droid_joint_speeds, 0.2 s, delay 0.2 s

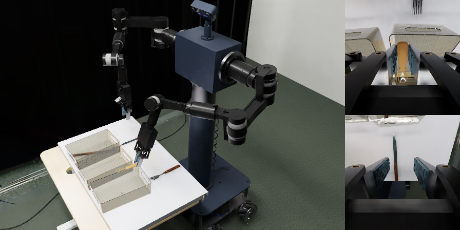R joints -2 47 -97 88 89 59, 424 -238 174, 1 0 -100, -9 -100 0, 43. L joints 9 78 -74 117 -74 -59, 556 82 118, 37 -5 -93, 12 99 0, 18. Torso joints 189. Base. Camera 1208 1198 1280, -51 -65 -56, -79 62 0

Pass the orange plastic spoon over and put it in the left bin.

[0.00, 0.00, 0.00, 0.00, 0.00, 0.00, 0.47, 0.03, 0.19, 0.80, -0.13, 0.30, 0.52, 1.00, 0.000, 0.000, 0.000, 0.00]
